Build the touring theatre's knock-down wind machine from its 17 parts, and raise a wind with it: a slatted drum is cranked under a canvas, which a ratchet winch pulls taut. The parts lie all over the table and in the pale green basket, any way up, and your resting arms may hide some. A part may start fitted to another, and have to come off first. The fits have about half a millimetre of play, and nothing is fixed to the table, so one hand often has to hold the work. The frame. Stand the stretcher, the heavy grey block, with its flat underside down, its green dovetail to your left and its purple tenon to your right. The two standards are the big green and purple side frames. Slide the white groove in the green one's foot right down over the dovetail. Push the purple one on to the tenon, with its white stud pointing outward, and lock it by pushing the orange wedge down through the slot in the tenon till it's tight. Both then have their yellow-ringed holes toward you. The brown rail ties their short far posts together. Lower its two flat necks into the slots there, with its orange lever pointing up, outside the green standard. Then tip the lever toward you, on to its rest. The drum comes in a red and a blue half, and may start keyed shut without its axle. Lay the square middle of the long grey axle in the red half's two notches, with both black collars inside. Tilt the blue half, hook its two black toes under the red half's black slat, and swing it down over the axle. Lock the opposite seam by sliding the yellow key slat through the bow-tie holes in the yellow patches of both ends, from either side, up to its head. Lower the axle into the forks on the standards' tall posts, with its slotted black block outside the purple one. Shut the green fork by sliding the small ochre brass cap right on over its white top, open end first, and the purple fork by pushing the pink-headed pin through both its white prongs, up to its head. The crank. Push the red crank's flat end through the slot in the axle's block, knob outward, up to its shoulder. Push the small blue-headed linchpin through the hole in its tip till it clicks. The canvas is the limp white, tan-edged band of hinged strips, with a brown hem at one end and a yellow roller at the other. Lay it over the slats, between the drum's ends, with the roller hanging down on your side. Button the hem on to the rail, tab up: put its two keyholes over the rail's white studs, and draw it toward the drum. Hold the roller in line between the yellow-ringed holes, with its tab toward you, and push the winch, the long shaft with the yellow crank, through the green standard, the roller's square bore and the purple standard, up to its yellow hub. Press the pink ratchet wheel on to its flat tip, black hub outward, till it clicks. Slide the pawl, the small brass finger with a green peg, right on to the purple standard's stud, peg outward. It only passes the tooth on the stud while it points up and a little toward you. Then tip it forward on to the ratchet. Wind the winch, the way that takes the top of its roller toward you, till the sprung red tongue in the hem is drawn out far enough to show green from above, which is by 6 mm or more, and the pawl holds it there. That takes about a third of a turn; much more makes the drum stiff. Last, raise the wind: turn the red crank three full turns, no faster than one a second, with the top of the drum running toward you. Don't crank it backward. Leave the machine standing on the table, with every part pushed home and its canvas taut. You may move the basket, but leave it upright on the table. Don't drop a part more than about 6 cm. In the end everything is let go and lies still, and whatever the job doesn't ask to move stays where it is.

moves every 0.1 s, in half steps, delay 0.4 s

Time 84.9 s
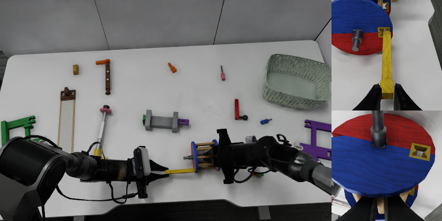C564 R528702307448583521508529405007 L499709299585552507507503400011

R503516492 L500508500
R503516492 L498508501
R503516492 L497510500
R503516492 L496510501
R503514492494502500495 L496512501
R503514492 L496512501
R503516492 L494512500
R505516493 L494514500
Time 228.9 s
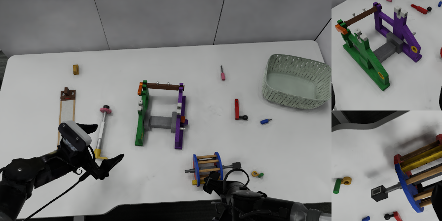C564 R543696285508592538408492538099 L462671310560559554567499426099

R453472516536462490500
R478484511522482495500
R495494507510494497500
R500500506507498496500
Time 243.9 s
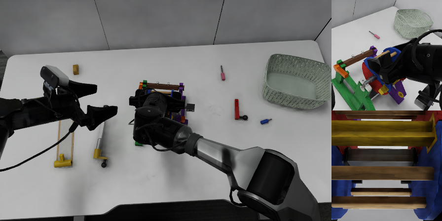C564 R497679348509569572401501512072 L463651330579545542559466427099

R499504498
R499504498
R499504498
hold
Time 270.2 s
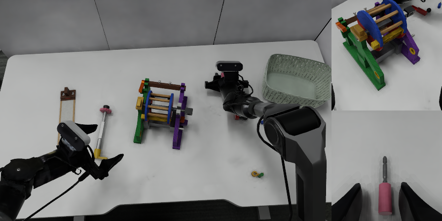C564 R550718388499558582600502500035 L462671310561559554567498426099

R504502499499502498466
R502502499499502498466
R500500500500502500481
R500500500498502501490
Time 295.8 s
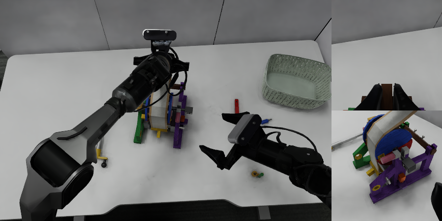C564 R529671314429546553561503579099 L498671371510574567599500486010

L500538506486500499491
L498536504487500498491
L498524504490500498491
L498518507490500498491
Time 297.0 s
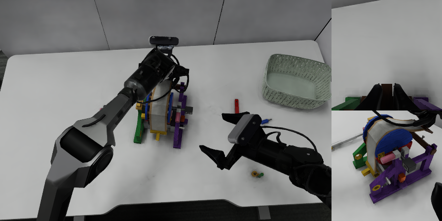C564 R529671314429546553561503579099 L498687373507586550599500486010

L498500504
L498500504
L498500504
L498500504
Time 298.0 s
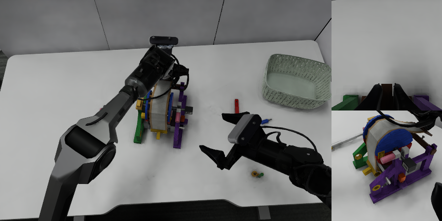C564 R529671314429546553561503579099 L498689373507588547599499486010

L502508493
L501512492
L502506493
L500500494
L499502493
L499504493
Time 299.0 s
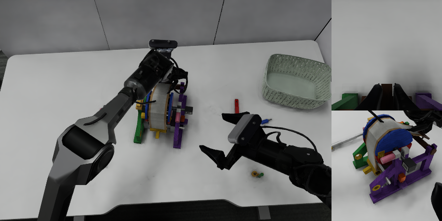C564 R529671314429546553561503579099 L498692372508588546599499485010

L500502494
L500502494
L500502494
L500502494
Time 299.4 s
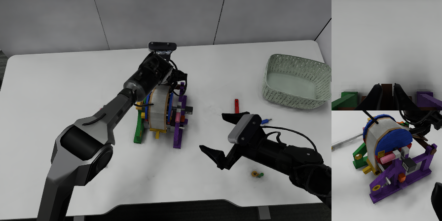C564 R529671314429546553561503579099 L497693371508588547599498486010

L500502494
L500502494
L502502496
L502502496
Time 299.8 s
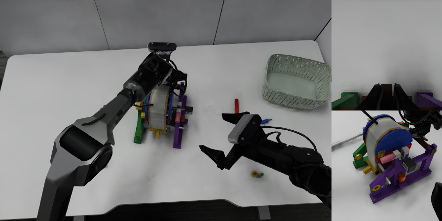C564 R529671314429546553561503579099 L497693371508588547599499486010

L502502496
L500502497
hold
hold
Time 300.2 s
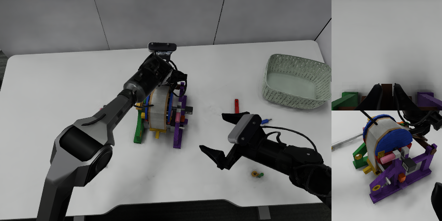C564 R529671314429546553561503579099 L497693371507588547599499486010

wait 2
L500498497
L500496494
L501492492
L499490490
L499490490
L501490489498498501491
L500494494
L500494497
L502496499
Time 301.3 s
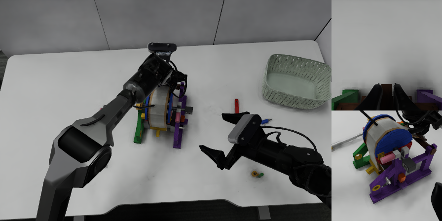C564 R529671314429546553561503579099 L497692370507588547599499486010

L502496499
L502496499
L502496499
L502496499
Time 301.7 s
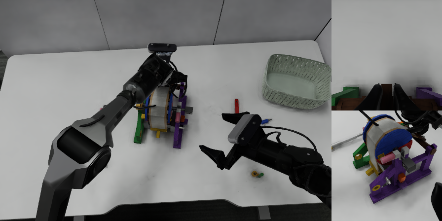C564 R529671314429546553561503579099 L497692369507588547599499486010

L502496499
L502496499
L500500500
hold
hold
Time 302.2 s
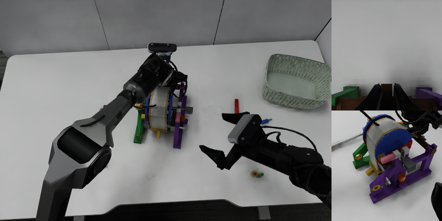C564 R529671314429546553561503579099 L497692369507588547599500487010

hold
R454498487499492511460 L501500502500500500514
R407498475500482521460 L501500502500500500507
R385506464498480525466 L499478490
R384512460497482524485 L500454487
R395524458496488517495 L483428477
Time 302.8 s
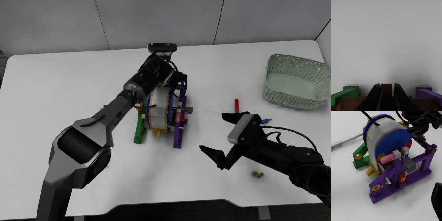C564 R527670314428544553561504579085 L497692369506588546599500487012

R403534457497492508500 L467412473
R416548454 L443412467
R426556453499500496500 L425416465500500500500
R439568450502504487500 L403450454493500504500
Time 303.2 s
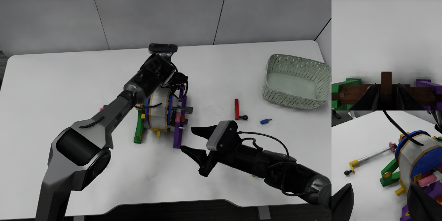C564 R508672308417535543550514585051 L496687365505589545599501487016

R450580448504506480500 L385478446487498506500
R466592445508506472500 L380508434480498507500
R480598443511506467500 L382524424480498507500
R491566462509504477500 L389530416478500505540
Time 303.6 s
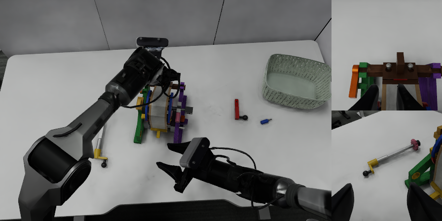C564 R495681299417538541549515586051 L487672357505589545599501487016

R497532484508504488500 L395532411480500504540
R497506497 L405536411480498501529
L412540410480498501509
L424558415482498500500
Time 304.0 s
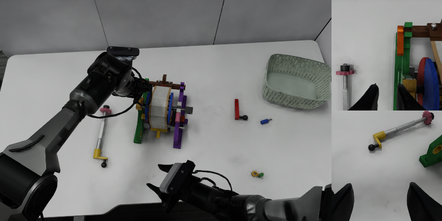C564 R491695291424548544552505585051 L470674346500594534599504489024

R497502497 L435574421482498500500
L447596429482498500500
L455608436480498499500
L472574464490498498500
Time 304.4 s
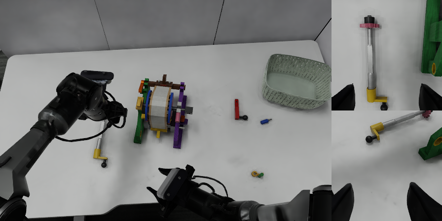C564 R491697290427550547554502584051 L454680328497598520599505490060

L487538490
L495516507
L498510510
L497510508
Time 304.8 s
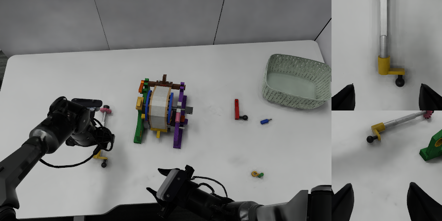C564 R490697290426549546554501584051 L444696313495600505599505490060

L495510507
L497508505
L498506501
hold
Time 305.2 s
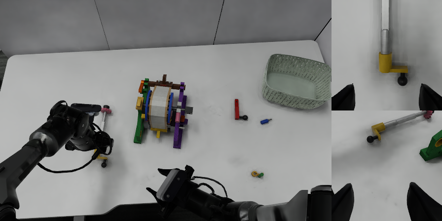C564 R490697290426549546554500584051 L444697313496600506599505491060

hold
hold
hold
L498524504500502497472
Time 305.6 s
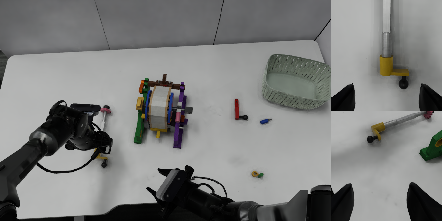C564 R490697290426549546554500584051 L444698314496600507600504491060

L497548505500502494472
L495562507501502492486
L497562508501502492500
L498542507500502494500
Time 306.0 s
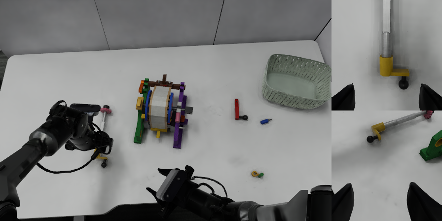C564 R490697290426549546554500584051 L444698314497600507599504491053

L501534507
L502530506503502497500
L501530504
L500520503
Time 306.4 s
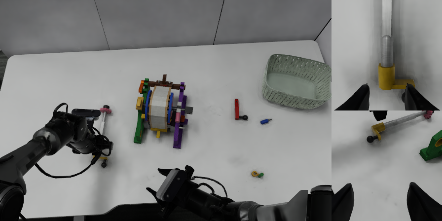C564 R490697290426549546554500584051 L443708315501600506599500490033

L500516503
L500516503
L501516502
L501516502
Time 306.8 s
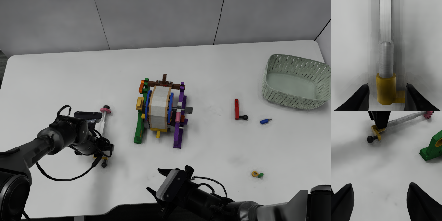C564 R490697290426549546554500584051 L443713315502600507599499489033

L501516502
L501516502
L501512502
L500506500
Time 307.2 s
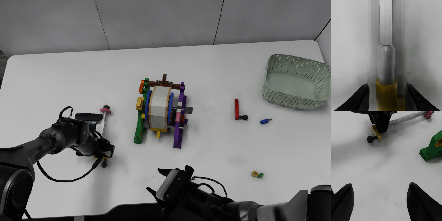C564 R490697290426549546554500584051 L443716316502600507599499489033

hold
hold
hold
hold
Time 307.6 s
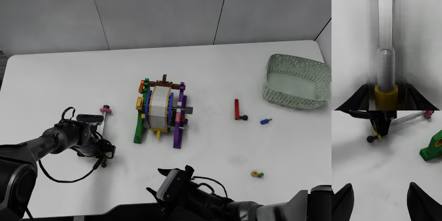C564 R490697290426549546554500584051 L443718316502600507599499489033

hold
L500500500500500500468
L500500500500500500468
L501500502500500500482
L501500502500500500481
L501500502500500500481
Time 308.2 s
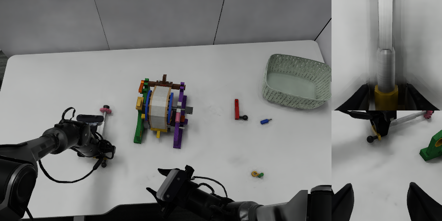C564 R490697290426549546554500584051 L443719316502600507599499489026

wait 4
L498472501
L497446500500504500490
L483442502500526503490
L467448505500546503490
L454464505501564504490
L450470503503572503490
L449472502503576503490
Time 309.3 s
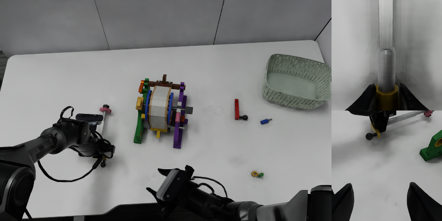C564 R490697290426549546554500584051 L442714315502600506599499485020

L449472502503578503490
L452474499501578502490
L456474498501578502490
L472474501503578503490
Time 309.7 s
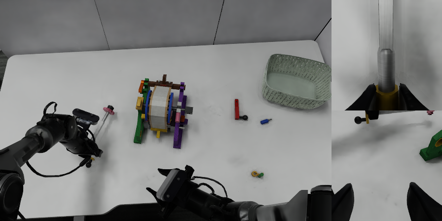C564 R490697290426549546554500584051 L435711316502600504589500455020

L486476502503580503490
L504478505503580503490
L514480504501582502490
L524482506501582502490
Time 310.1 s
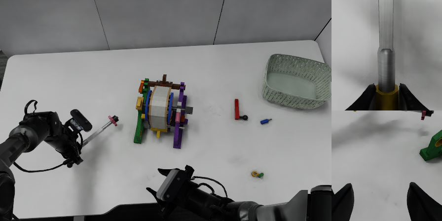C564 R490697290426549546554500584051 L428709316503600502561499421020

L532484507503584503490
L545488509501582504490
L554492511500582506490
L562498510498582504490
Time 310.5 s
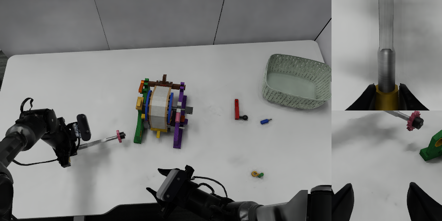C564 R490697290426549546554500584051 L428707316504600501521500402020

L564500511498584504490
L544500505498558504490
L521498500498532504490
L503496497498510504490
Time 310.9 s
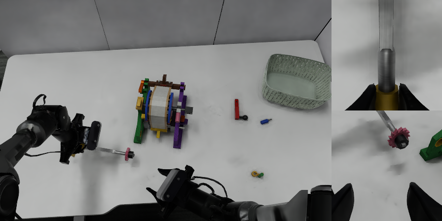C564 R490697290426549546554500584051 L437706319503600501476501403020

L500496497
L500496497
L500494497
L500496497
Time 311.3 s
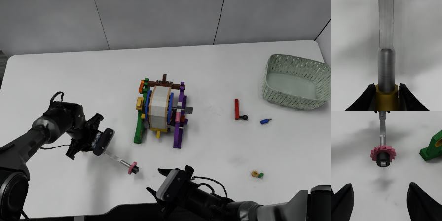C564 R490697290426549546554500584051 L444706320502600500449501414020

hold
hold
hold
hold
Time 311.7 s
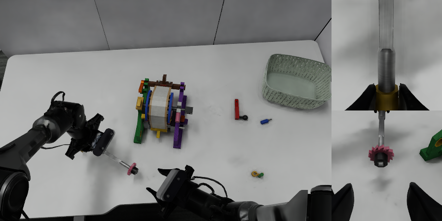C564 R490697290426549546554500584051 L444706319501600499448500415020

hold
R482512510500500500485
R467524520501502502485
R454530526501502502493
R453528528
R466518519
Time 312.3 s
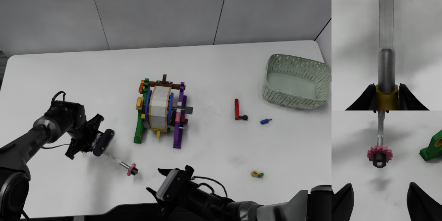C564 R490698290427550546554500584043 L444706319501600499447499415020

R472514516
R475512517
R476510518
R479508515
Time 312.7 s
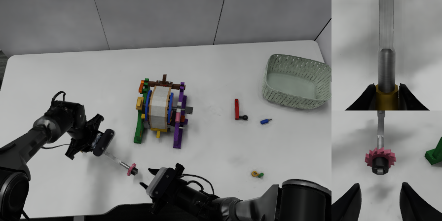C564 R483703293427550547554500584037 L444706319501600499447499415020

R482506513
R484506512
R488504510
R488504510
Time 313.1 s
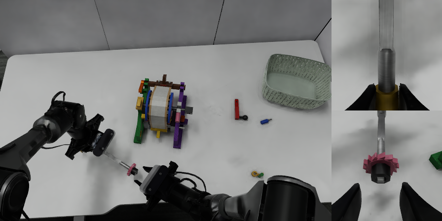C564 R480706295427550547554500584037 L444706319501600499447499415020

R486504512
R489504509
R494502505
hold
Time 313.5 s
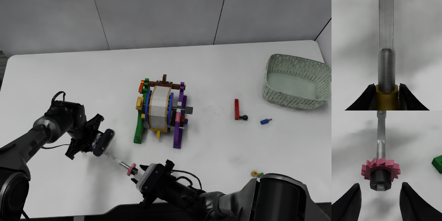C564 R477707297427549548554500584037 L444706319501600499447499415020

hold
hold
hold
hold
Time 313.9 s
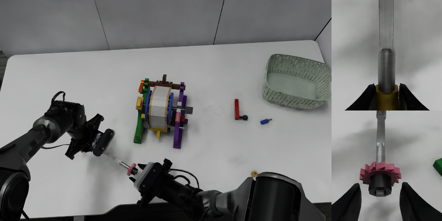C564 R476708298427549548554500584037 L444706319501600499447499415020

R498500501500500500464
R500500500500500500464
R500502500500500500480
R500502500500500500482
R500500500500500500482
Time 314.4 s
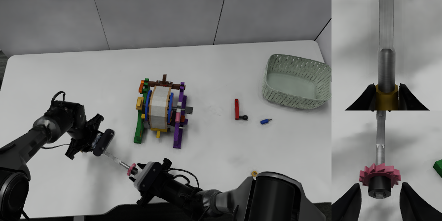C564 R476707298427549547554500584021 L444706319501600499448499415020

R500500500500500500482
R502500499
R503498497
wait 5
L500500500500500500514
L500500500499500498512
L500500500499500498509
R497496500
R496494501
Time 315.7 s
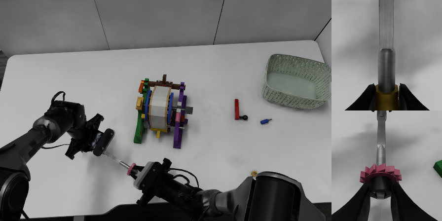C564 R476708298427549547554500584019 L444706319501600499448499415021

R497494503
R497494503 L500480500
R497494503 L500458500
R498494501 L500444500
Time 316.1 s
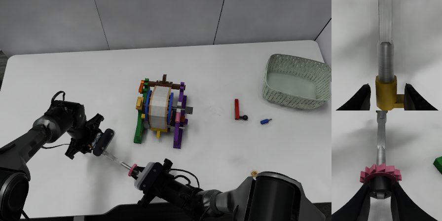C564 R476708297427550547554500584019 L444706319501600499447499415031

R498494501 L500440500
R496494501485500510490 L495438488499476493500
R496496501470498520490 L490436477497452484500
R497498500457498527490 L491438468492434478500
